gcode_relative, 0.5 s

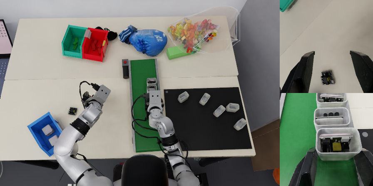R 401 -45 57, 80 2 -60, 2 -100 0, 46. L 394 233 92, 65 27 -71, -37 -70 -61, 50. Camera 30 8 1008, 39 1 -92, 0 -100 -1

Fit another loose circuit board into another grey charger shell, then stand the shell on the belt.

T1 G91 G1 X0.3 Y-0.8 Z-5.6 A-0.3 B-0.1 C-0.3 S31.2
T2 G91 G1 X-14.9 Y33.6 Z-19.9 A-17.7 B-1.3 C46.4 S50.2
